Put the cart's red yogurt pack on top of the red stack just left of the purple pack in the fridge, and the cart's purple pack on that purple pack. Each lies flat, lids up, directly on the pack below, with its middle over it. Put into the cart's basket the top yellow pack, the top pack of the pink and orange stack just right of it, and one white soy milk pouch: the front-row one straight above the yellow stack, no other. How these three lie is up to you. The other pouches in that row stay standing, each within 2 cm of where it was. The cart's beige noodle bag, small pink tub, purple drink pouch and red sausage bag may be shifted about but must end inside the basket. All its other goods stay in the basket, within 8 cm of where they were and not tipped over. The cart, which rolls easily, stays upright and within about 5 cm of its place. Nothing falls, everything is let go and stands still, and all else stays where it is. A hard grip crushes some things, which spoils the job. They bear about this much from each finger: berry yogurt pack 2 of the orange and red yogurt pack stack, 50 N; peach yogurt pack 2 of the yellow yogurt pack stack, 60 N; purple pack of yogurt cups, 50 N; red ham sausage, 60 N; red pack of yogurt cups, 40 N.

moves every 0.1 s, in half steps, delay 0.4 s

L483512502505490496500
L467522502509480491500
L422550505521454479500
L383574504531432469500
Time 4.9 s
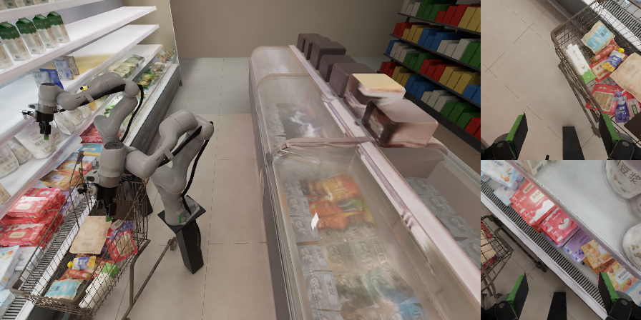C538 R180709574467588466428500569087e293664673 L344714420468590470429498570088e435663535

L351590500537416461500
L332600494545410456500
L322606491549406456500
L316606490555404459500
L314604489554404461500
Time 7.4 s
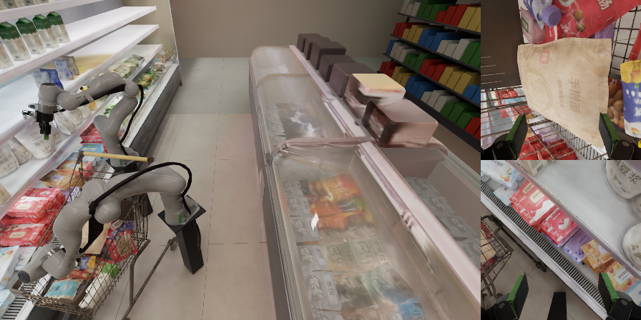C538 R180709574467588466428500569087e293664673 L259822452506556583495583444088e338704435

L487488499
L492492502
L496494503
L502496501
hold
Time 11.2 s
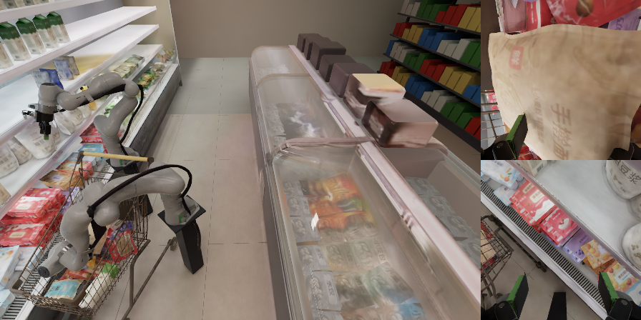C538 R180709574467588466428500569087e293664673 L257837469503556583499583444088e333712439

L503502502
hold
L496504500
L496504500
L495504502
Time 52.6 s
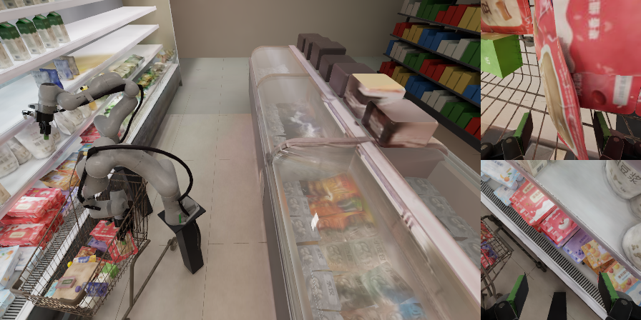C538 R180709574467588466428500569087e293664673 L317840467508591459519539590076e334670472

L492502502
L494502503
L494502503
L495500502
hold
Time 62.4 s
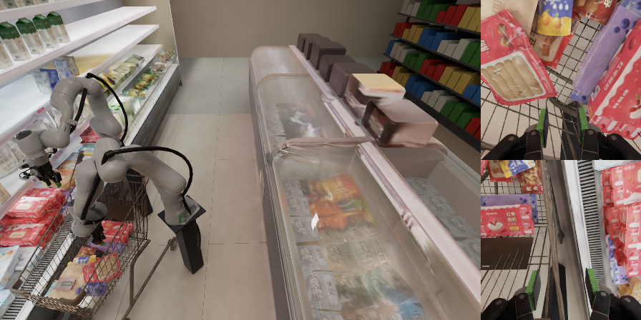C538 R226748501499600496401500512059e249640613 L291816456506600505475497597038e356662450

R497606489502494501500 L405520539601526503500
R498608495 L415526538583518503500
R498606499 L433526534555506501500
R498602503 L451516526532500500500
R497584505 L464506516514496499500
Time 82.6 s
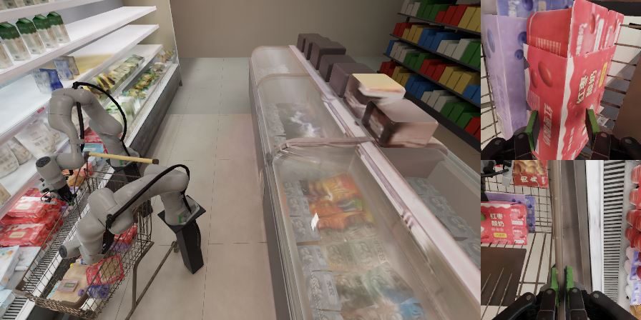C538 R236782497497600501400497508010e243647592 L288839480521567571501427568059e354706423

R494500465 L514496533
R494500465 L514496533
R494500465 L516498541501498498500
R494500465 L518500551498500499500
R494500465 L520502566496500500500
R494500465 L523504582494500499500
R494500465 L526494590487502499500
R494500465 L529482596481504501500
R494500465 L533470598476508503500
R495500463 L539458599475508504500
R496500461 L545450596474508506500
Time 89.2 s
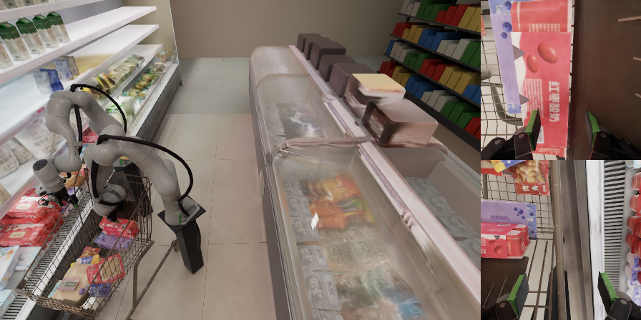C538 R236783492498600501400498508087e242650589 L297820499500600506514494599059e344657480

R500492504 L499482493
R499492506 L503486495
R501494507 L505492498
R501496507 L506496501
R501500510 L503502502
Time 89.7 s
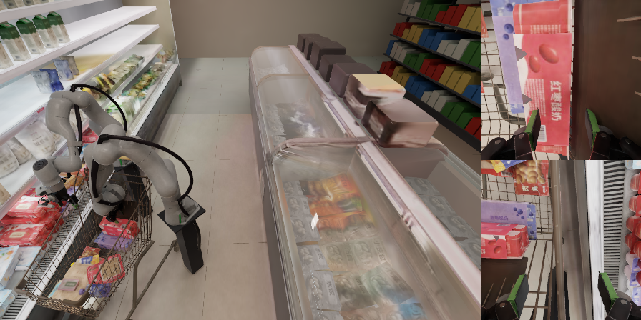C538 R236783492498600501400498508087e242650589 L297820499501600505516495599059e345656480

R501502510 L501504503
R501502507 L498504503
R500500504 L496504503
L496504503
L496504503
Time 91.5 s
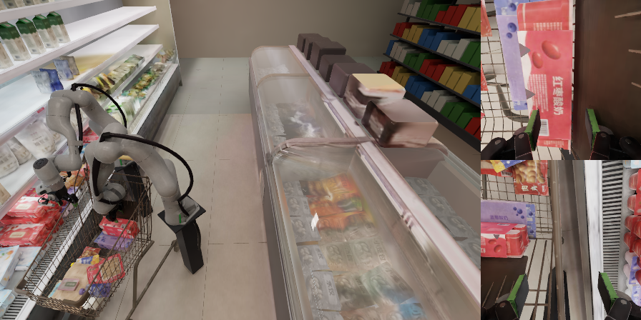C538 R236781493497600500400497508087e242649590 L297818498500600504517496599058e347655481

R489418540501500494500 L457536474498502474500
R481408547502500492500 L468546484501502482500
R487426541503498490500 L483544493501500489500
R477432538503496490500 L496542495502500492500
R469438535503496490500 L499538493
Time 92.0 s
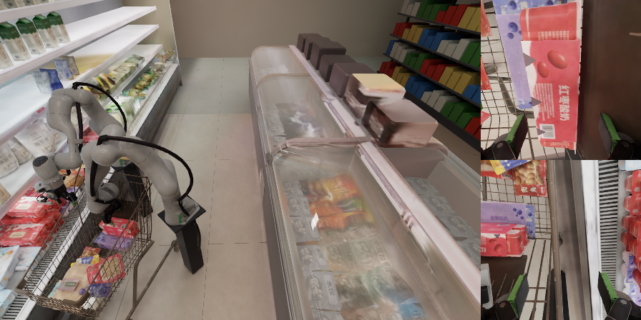C538 R234776494496600499401496509087e243647594 L292820495514599501518496598088e343658479

R464444532503496490500 L500532488
R460444531503496490500 L497528485
R465450526502496492500 L496524482498502499500
R474456522502494492500 L494522483
R483462518501494489500 L494520483499502502500
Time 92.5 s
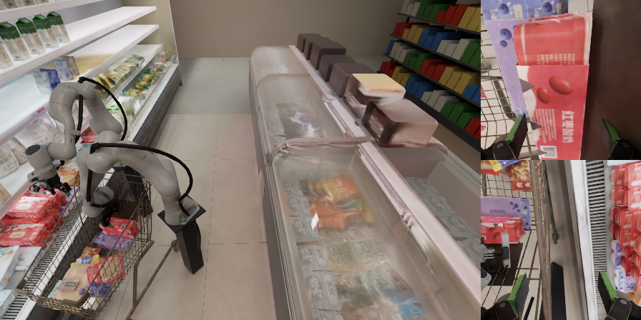C538 R227762500496600499401496510087e246642604 L291827497518598504518493598088e337665476

R490468515501494489500 L494516483
R496474511501496489500 L493514484
R498478508501496489500 L494512483501502503500
R501480507501494489500 L494510483503502502500
R501480507503494490500 L495508481
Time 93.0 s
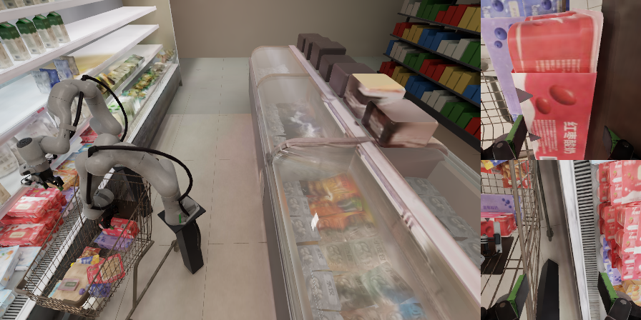C538 R219755503496600499401496510087e247640610 L291831496520598505517492598088e335667475

R499478506503494490500 L495508481506500501500
R499478506501494489500 L494506485506500501500
R502480501501494489500 L494506490506500501500
R504484500501496489500 L495504493
R510488499501496489500 L496502495
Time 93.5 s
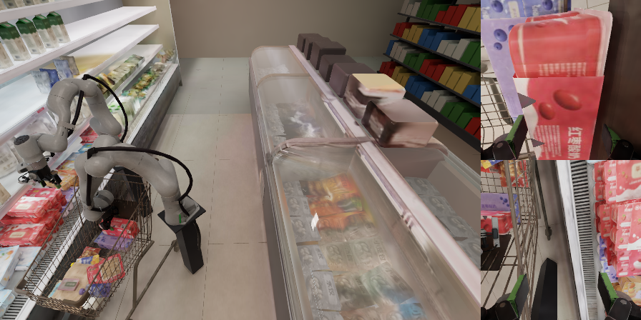C538 R216753505495600499401496511087e247640612 L291832495520598506518490598088e334669474

R513490498501494489500 L496500495
R513490498501494489500 L496500495
R513490498501494489500 L497500496
R509490496500496491500 L497502496
R503492495501498494500
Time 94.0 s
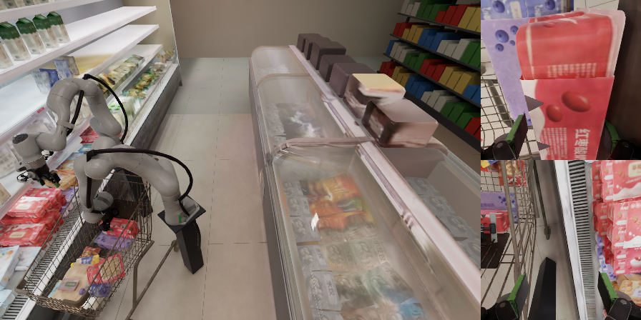C538 R215752506495600499401495510087e247640612 L290832494520598508519488598088e334670472

R501496494
R500500496
R502502497
R502506497
R501506498
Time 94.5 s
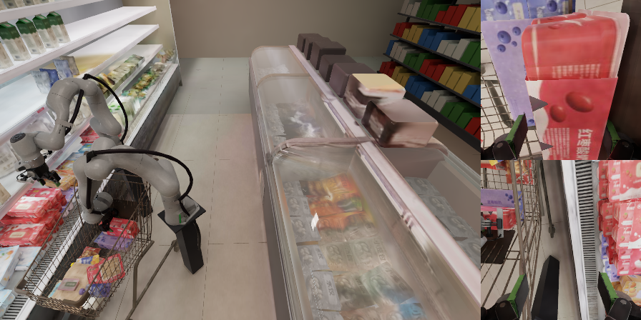C538 R216750506500600500400500509087e247640613 L290833493520598509518488598088e334670471

R502506497
R502506497
R502506497
R502506497
R499504497
R499504497
hold
R497500496
R497498496
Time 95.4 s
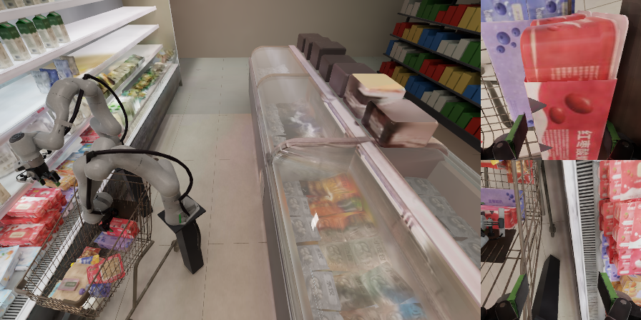C538 R217750506500600500400500508087e247640612 L290833494520598509518487598088e334670471

R499498497
hold
hold
hold
L501498498500500500471
L501498498500500500471
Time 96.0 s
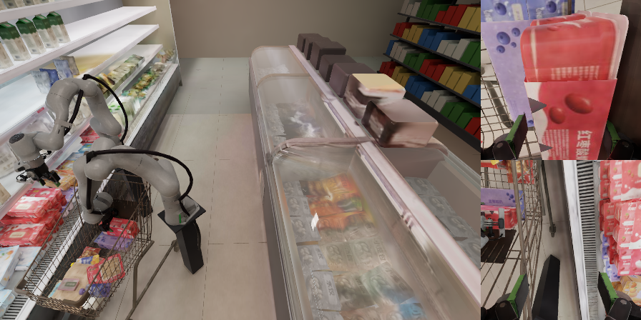C538 R217750505500600500400500508087e247640612 L290833494520598509518487598088e334670471

L501498498500500500472
L503500495500500500487
L501500494498498499489
L501500494498498499489
L501500494498500499489
L501500494
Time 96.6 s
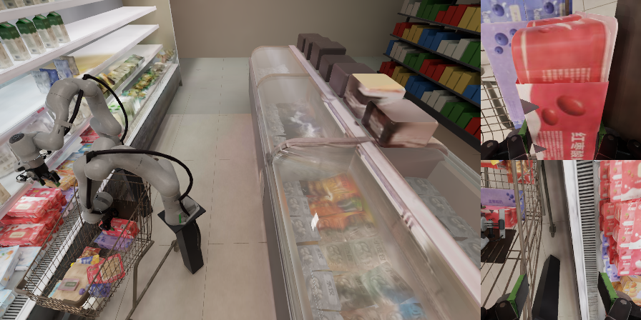C538 R217750505500600500400500508087e247640612 L290833494520598509518487597069e334670470

L501500494
L501500494
L501500494
L501500494
L501500494
L501500494
L501500494
L503500495
L503500495
L503500495
L503500495
L502490492
L500482491
L502460485
L500436479
L501396469
L502356464
L508312461
L517282457
R504504505503490502500 L530272446504500505490
R509508509510480503500 L538274436509496505490
R521518521523454504500 L543288419518492508490
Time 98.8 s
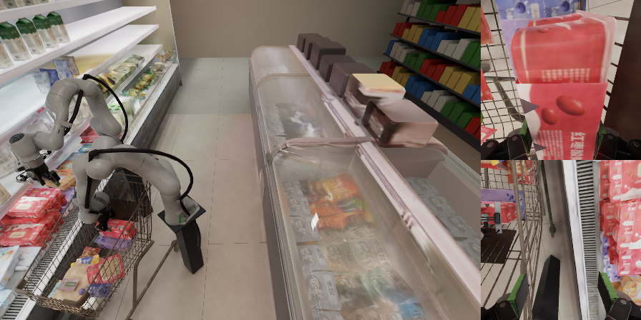C538 R217750505500600500400500509087e247640612 L288822487520597509517488598069e342663470

R525526532536432506500 L542304407526488510490
R530530537544416508500 L535316400533484514490
R533530535548408508500 L526324400538482514490
R531526531551406507500 L511324401541480516490
R525520530553404507500 L496320404545480518490
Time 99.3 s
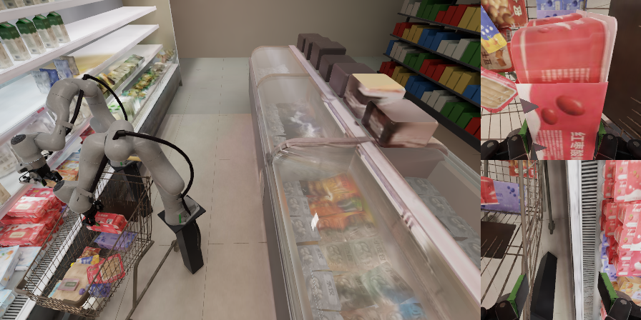C538 R220752508499600507400499494087e247640610 L290786470518597518513479597069e365646476

R515510527557406504500 L458332427550480521490
R505502523560408503500 L426346448554480523490
R501496519562408504500 L366376490560478524490
R498492517562410504500 L316404519566476525490
R497484510566412505500 L279426540570474527490
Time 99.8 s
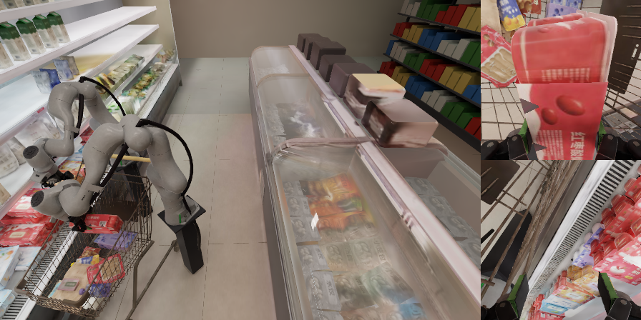C538 R227758516484594532419506441087e246643602 L298759446509591541500459591068e377641478

R495474504568414506500 L263436545573472525490
R493464496570418506500 L259434547574472523490
R492460489571420507500 L259424547576472524490
R495452481575424509500 L262414546576472524490
R497446476578428511500 L265404544575472526490
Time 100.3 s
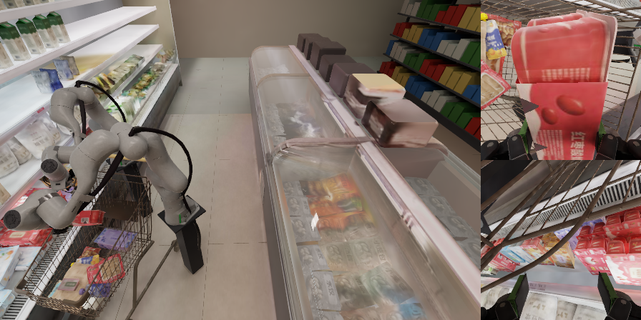C538 R229758520462579547456530415087e247647593 L279745443490576564493435576068e372646467

R505436466582432513500 L277398548575472526490
R511430460583434516500 L283396554572472526490
R522422453586440518500 L316402588564474524490
R532414447589444522500 L349410620559476521490
R547408444589452524500 L390414657551480519490
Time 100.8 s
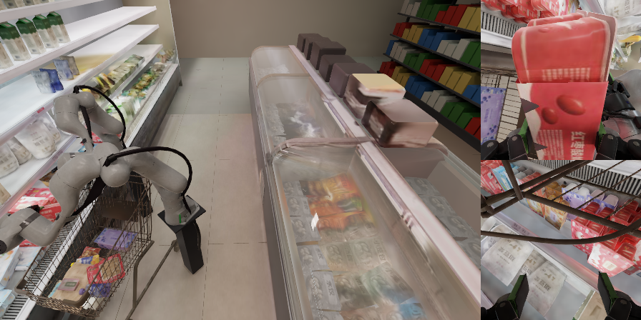C538 R229751520434555551496565424087e250653583 L241742448469546584489411545068e356662448

R558404441589458529500 L419416679546482516490
R553418449573468525500 L447422658535486515490
R546434459557478520500 L468428628527488513490
R526456473535488515500 L483432575521490512490
R510466483521494512500 L490430535517490511490
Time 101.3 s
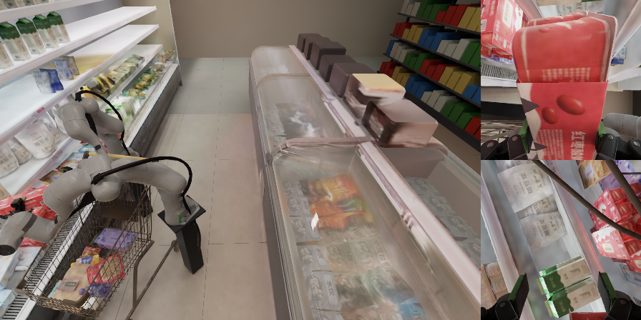C538 R234737512411521541508595470087e258660574 L214738466454516587493401514068e346675444

R501474489511498509500 L492428514513492509490e514470517
R499474490508500507500 L491424509513492509490e515470515
R500476491508500507500 L491424511512494511490
R499476493508500507500 L492424518512494511490
R499482493506500506500 L496432520511496509490
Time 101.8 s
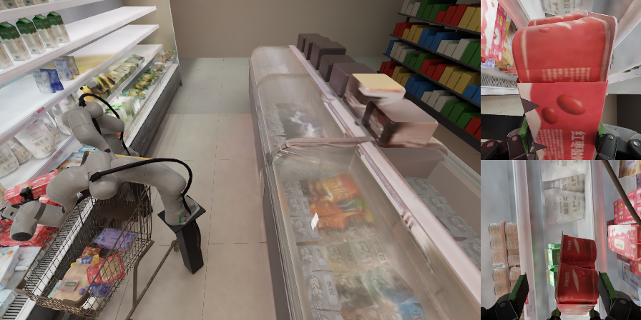C538 R241731507406504533503600497087e264665570 L209739484451507587495400505068e344674447

R503490495 L498450517509498505490
R502496497 L500472509507498504490
L498490499
L497502494
L496506491
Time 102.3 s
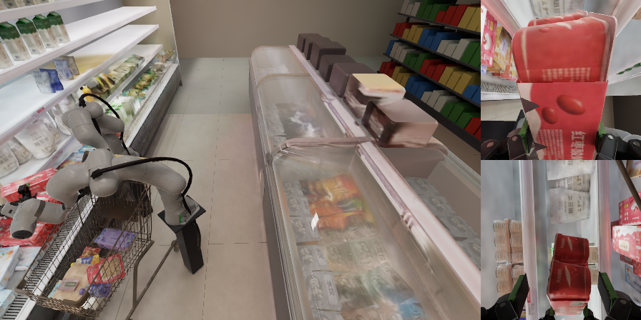C538 R241728507406501533501600500087e264665570 L208731485449503586498400503068e345672448

L496504491
L495504493
L494502494
L495502497
L494500499
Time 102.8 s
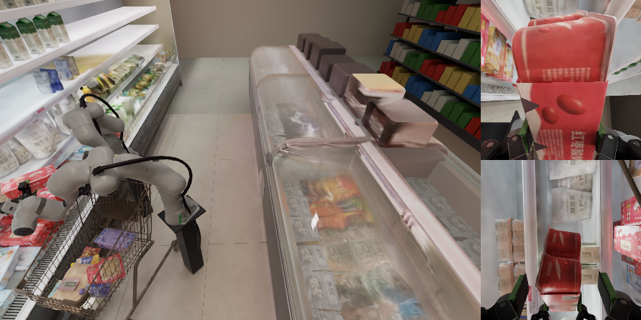C538 R241728506406500533500600500087e265666570 L209729486448501586499400501068e346670450

L494496499
L494494499
L494494499
L495496502
L496498503
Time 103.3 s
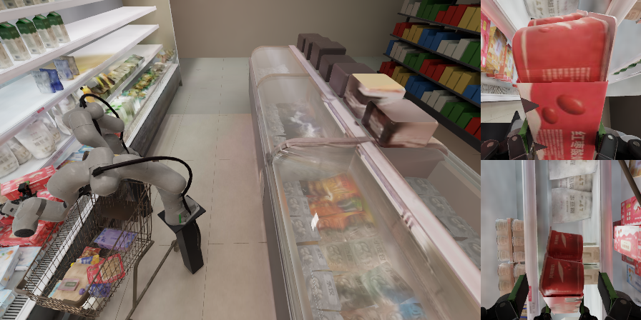C538 R241728506406500533500600500087e265666570 L209730485448501585499400500068e346670449

hold
hold
hold
hold
hold
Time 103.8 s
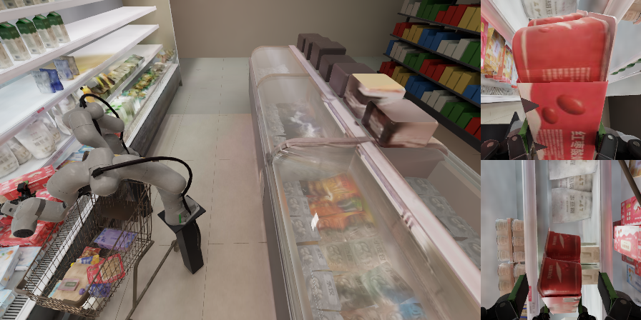C538 R241728506406500533500600500087e264666570 L208729485448500585500400500068e345671449

R489500499
R478500495
R457500487
R442502484
R449506485
R452506487
R460506489
R465506490499494497500
R468504492499494497500
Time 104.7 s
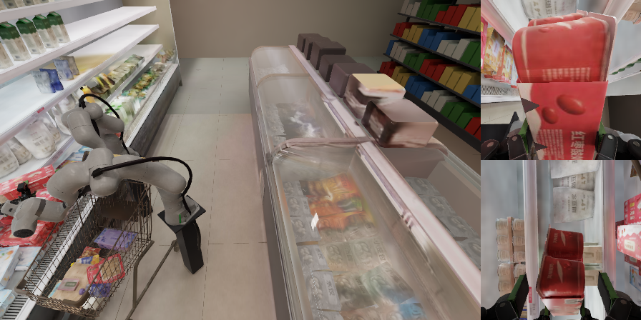C538 R236727505406498534499600500087e263666569 L208729485448499586500400500068e345671449

R471504495499494497500
R471504498
R473502499
R473502499
R473502499
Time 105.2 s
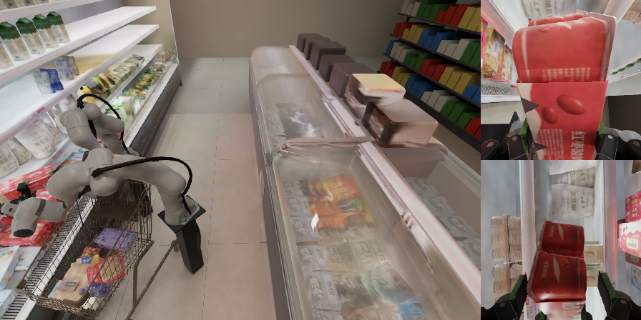C538 R229728502406499534499600500087e261666569 L208729485448499586500400500068e345671449

R478502502
R485502503
R488500505
R491500504
R491500504
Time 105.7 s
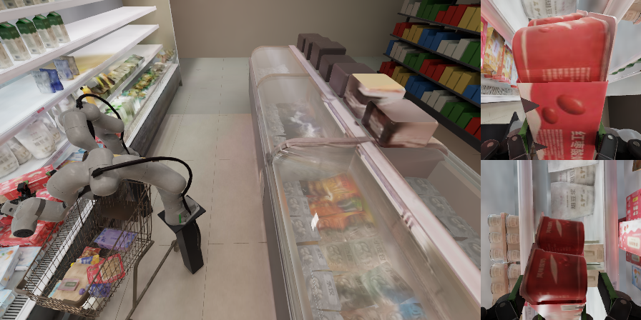C538 R226728501406499535499600500087e259666569 L208729485448499586500400499068e345671449

R491500504
R490498506
R493498505
R495498504
hold
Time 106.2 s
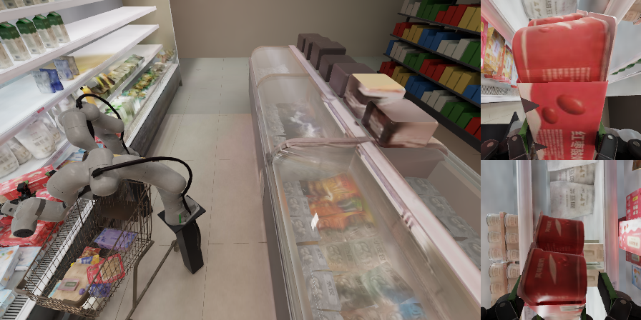C538 R226728501406500534500600500087e259666569 L208729485448500585500400500068e345671449

hold
hold
R502502497
R502502497
R502502497
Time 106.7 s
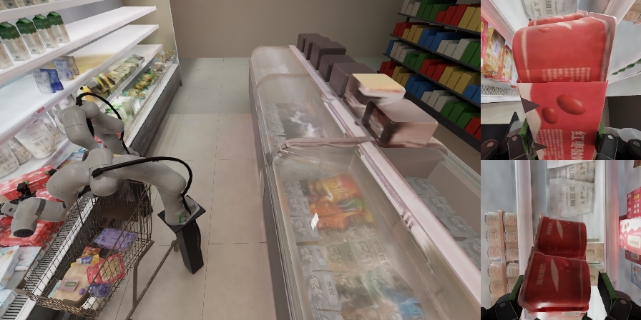C538 R224728502405500532500600500087e259664571 L208729485448500585500400500068e345671449

R501502498
R501502498
R501502498
R501502498
R501502498
R501502498
R501502498
R501502498
R501502498
R501502498
R501502498500502500471
R501502498500502500471
R501502498500502500471
R503504499500502500486
R502504501502500501489
R502504501502500501489 L502498501
R502504501502500501489 L503496504
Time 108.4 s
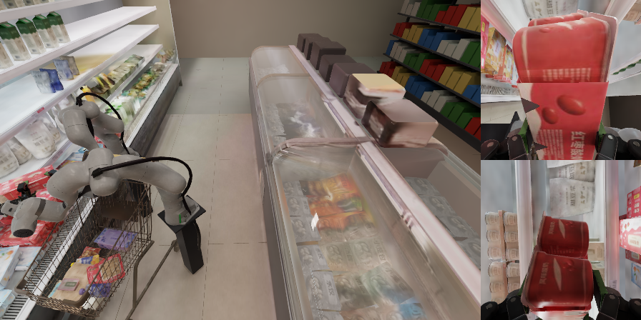C538 R224728501405500532500600500071e259664571 L208729485448500585500400500068e345671449

R502504501 L503496504
L503496504
L502496501
L502496501
L502496501
L502496501
L502496501
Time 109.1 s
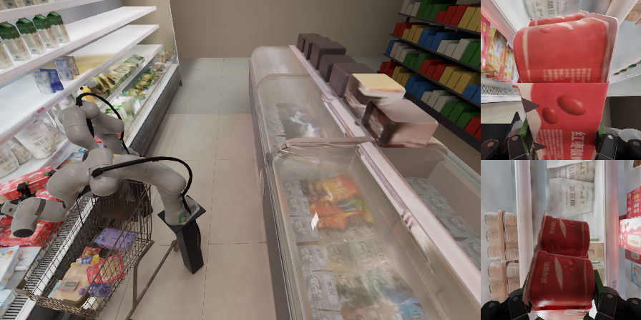C538 R224728501405500532500600500069e259664570 L208730485448501585500400500068e345671449

L502496501
L502496501
L502496501
L502496501
L503496499
L503500499500500500520
L503506499500500500520
L503510499500500500520
L499520497501500498510
R494492503 L498522495
R494492503 L497520494
R494492503 L497520494
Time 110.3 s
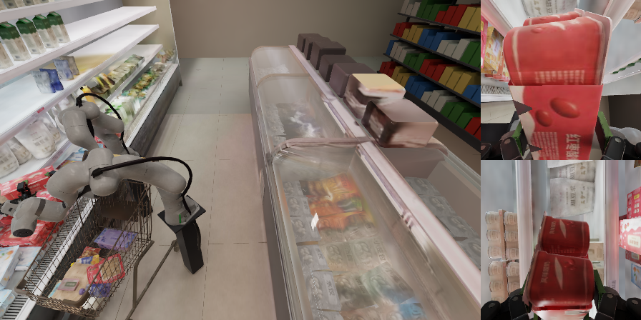C538 R225729501405499531500600501069e259664570 L208729486449499586500400499088e345671449

R494492503 L497520494
R494492503 L498522495
R494492503 L498522495
R495492504 L498522495
R496492503 L497520496
R500492504 L497518496
R503490504 L498516499
R504488505 L498512499
R507488504 L500510500
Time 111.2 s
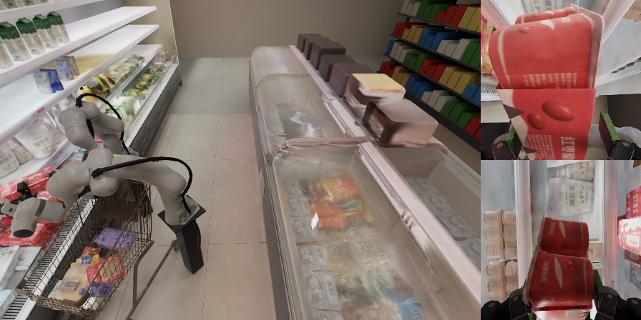C538 R224729501405500532500600501069e259665570 L208729485449499586500400499088e345671449

R507488504 L498510499
R507488504 L498510499
R507488504 L498518499
R507488504 L498526499
R505488503 L498538499
R504490505 L498548499
R502494505 L499544497
R500496504 L499538497494498503500
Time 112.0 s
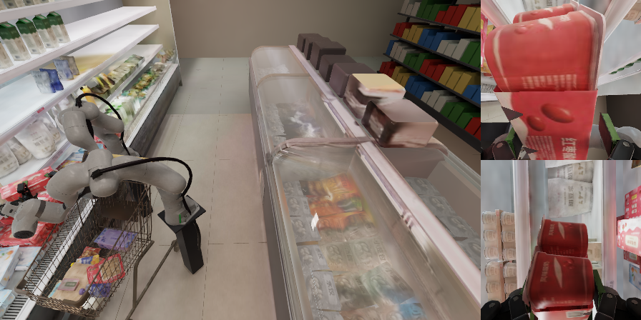C538 R224729501405501532501600500069e258665570 L208731485449499586499400498088e344673448

R498498503 L508528482492498502500
R497494501 L518522464492498502500
R497494501 L533520441492500502500
R497494501 L547516423492500502500
R497494501 L561510410492500502500
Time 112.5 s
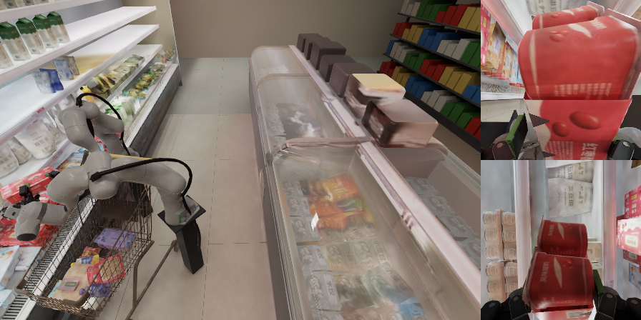C538 R225729501405501532501600501069e259664570 L209735485449498586499400497088e344674446

R498496499 L569506404493500501500
R491500509501508498490 L586496399493500501500
R483506518504516493490 L599488392493500501500
R467516543510536478490 L611480390492502498500
R453526563515554465490 L621478389490502497500
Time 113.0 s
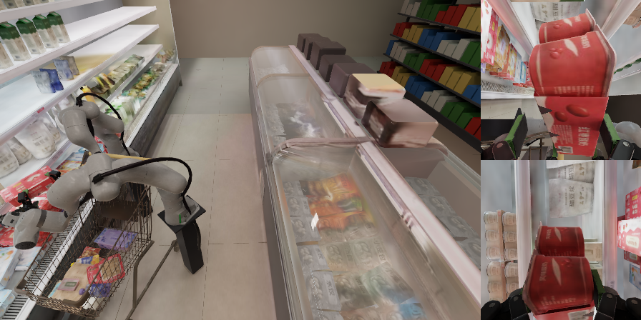C538 R225728502405500532501600501068e259664570 L214736473448498585499400497088e347675443

R441530577518568455490 L631488396483510490500
R436532579518576451490 L637500405476518486500
R436546579516578450490 L641520418467528482500
R440560574515580449490 L639532426459534479500
R447582571512580449490 L618562451455538478500
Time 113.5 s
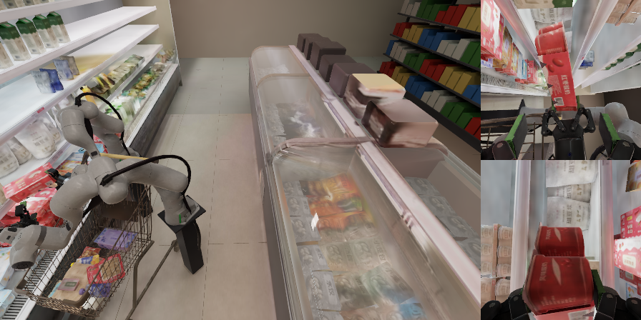C538 R219729512414506551511599506068e255664571 L233733447450498586501400499088e357672437

R452600567511580451490 L600584473455540478500
R456612558509574455490 L575614505457542479500
R459616550508570456490 L559638526456542480500
R468618528505552466490 L548654538457544483500
R477620508503536474490 L543664538458544486500
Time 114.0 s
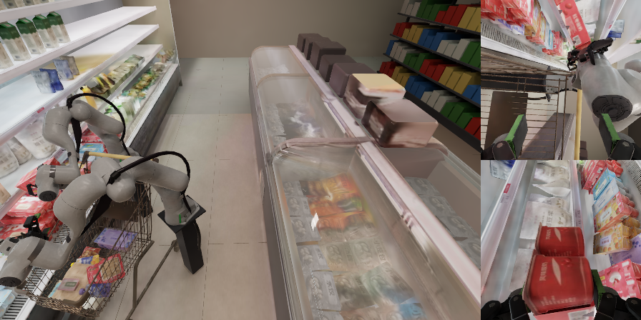C538 R207735529449520584538592501068e243665570 L257739434468521592493402520088e362670435

R486620488501520487490 L542668535458542486500
R496618479500510496490 L546668532458542488500
R499612477502508508490 L544666536464536491500
R496608477505508519490 L541662541469530494500
R491602479506508531490 L533662548477522496500
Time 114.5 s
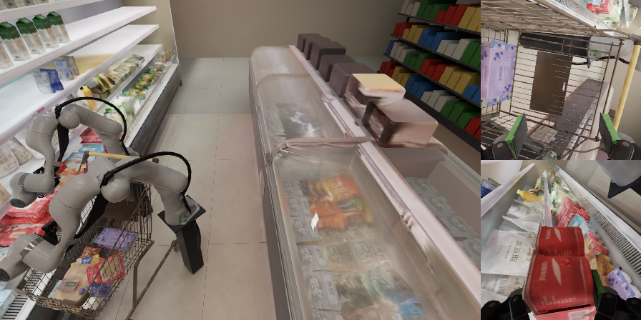C538 R196754541486522597553584489068e229675566 L270768439502550587487414549088e355673438

R484600480506508535490 L528662552484518500500
R475594479505508537490 L526664553488514500500
R467588482502506538490 L523666554490514501500
R461582483502506538490 L521662553490512501500
R459578484500504537490 L518658551489512503500
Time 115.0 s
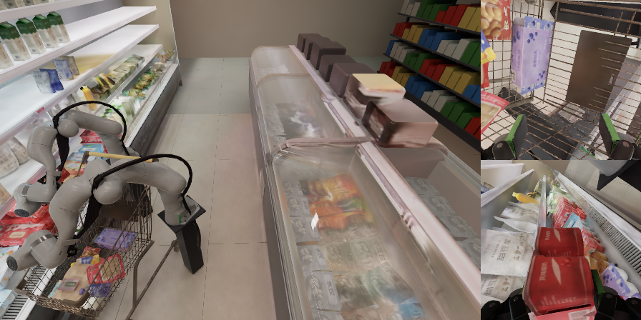C538 R195769540487518597544589490068e226686560 L276798449520563575491425565088e345681441

R460576485501504535490 L515626538489512503500
R459574487500502532490 L513596526491510504500
R461572488501502530490 L508554507493508505500
R463570489501502530490 L500524491494508506500
R466568491501500528490 L499508481494506506500
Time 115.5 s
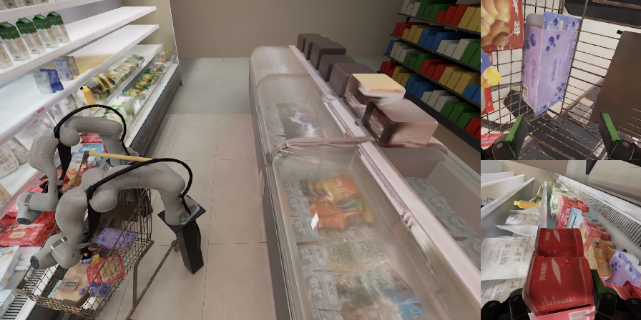C538 R188779540487514598525596489068e226697556 L279828461525565572492428568088e337692441

R468568492502500526490 L499502481494506506500
R473566492502500522490 L502502485495506504500
R477564492503500520490 L504502489495506504500
R481562494504500518490 L503502490495506504500
R482562495503500515490 L501502494
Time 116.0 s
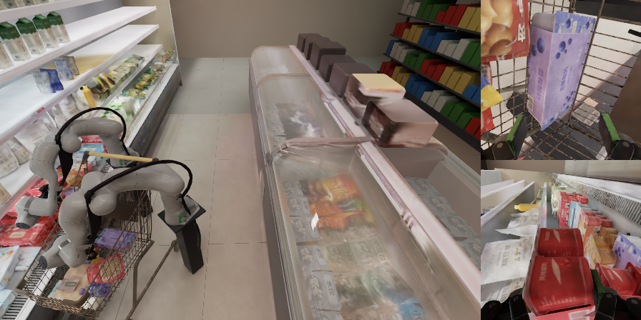C538 R183786539486513598511599489068e225705554 L280834463526566571493428569088e334697442

R481558497504498514490
R480554498503498511490 L502496501
R482548499502498508490 L502494501
R485544498 L503494499
R487540499 L504496500
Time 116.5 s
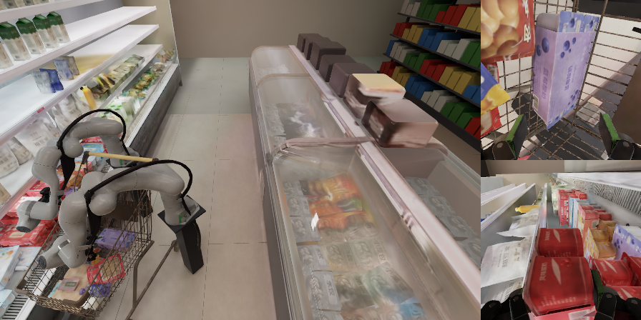C538 R180791539486511598501599489068e225713553 L280835461526568569496429571088e334697442

R488540500 L506498501
R488538500 L507498504
R488538500 L507498504
R490538501 L505498503
R492534502
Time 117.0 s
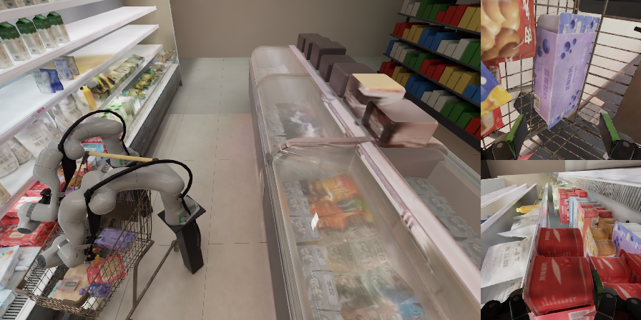C538 R179793538485510598499599490068e226717553 L279835461526568568497430571088e334697442

R495528504
R497522505
R498518503
R498516503
R500514504
